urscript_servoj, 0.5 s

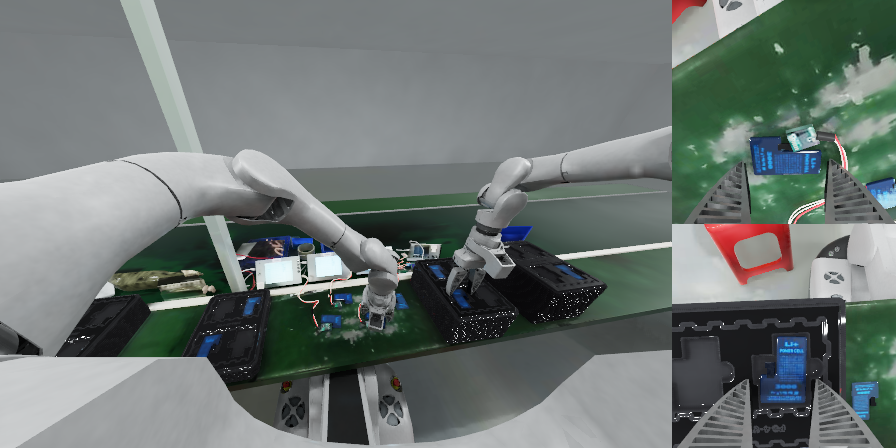R joints 34 -58 -142 -82 -49 64 19, 213 -405 140, 0 0 -100, -7 100 0, 65. L joints -10 -5 131 -89 20 0 -46, 208 -126 20, 32 -10 -94, 30 95 0, 83. Base. Camera -240 25 654, 88 -1 -48, -1 -100 0
servoj([0.5903, -1.0152, -2.4784, -1.4278, -0.8586, 1.1217, 0.3278]) # right
rq_move(117) # right
servoj([-0.1671, -0.0848, 2.2900, -1.5465, 0.3421, 0.0027, -0.7969]) # left
rq_move(79) # left
set_base([0.000, 0.000, 0.0000])

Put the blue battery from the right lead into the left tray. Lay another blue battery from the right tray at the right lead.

servoj([0.5997, -0.9995, -2.5121, -1.4281, -0.8607, 1.1024, 0.3072]) # right
rq_move(114) # right
servoj([-0.1597, -0.0838, 2.2900, -1.5404, 0.3452, 0.0010, -0.7971]) # left
rq_move(75) # left
